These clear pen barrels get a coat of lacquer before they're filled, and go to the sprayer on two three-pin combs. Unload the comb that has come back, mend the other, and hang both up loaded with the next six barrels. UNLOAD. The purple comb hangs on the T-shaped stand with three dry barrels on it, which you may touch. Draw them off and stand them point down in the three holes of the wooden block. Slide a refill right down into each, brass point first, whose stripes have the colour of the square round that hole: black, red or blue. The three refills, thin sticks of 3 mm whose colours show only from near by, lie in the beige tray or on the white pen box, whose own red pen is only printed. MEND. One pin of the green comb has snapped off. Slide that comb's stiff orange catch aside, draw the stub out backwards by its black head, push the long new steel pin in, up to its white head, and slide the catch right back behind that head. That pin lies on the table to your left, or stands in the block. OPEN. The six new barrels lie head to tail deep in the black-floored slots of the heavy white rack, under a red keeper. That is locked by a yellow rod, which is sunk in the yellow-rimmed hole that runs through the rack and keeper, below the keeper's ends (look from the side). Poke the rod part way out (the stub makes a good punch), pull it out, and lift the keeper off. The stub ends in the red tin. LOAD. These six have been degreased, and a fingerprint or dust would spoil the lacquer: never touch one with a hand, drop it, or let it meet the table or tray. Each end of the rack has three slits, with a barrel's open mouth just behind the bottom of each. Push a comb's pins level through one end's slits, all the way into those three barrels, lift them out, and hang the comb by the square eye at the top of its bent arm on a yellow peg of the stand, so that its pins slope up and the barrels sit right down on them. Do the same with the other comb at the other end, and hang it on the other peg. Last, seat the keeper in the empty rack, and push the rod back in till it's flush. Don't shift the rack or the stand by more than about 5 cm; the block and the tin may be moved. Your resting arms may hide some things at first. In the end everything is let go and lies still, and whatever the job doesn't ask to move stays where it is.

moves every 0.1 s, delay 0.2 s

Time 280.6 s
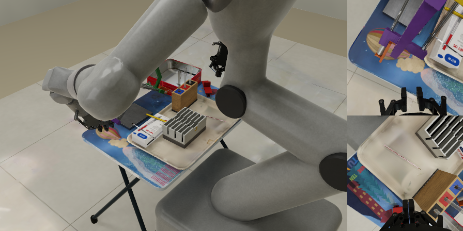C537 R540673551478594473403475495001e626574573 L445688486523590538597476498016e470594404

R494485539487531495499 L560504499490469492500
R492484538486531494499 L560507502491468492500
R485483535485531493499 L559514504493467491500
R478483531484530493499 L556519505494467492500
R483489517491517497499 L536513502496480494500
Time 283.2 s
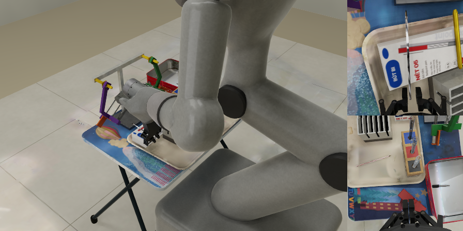C537 R532662572466586461424500565001e625573574 L482704491512594532566468568009e507614405

hold
hold
hold
L500499501500500500492
L500500500500500500492
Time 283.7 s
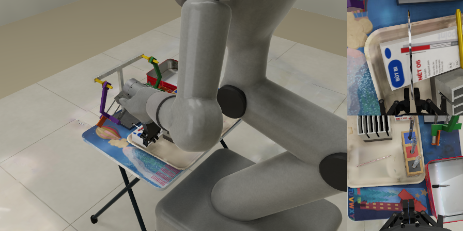C537 R532662572466586461424500565001e625573574 L482704491512594531566469568008e507614405

L500500500
hold
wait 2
L500493500
L500486500
L506476499e500494488
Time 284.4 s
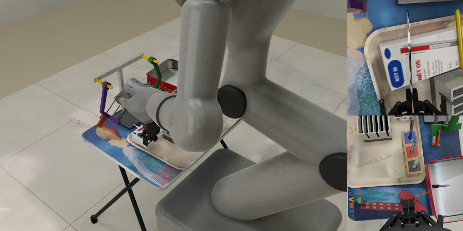C537 R532662572466586461424500565001e625573574 L482703491512594531566469568001e507613404

L512469497e502492484
L508480496
L504494498
hold
hold
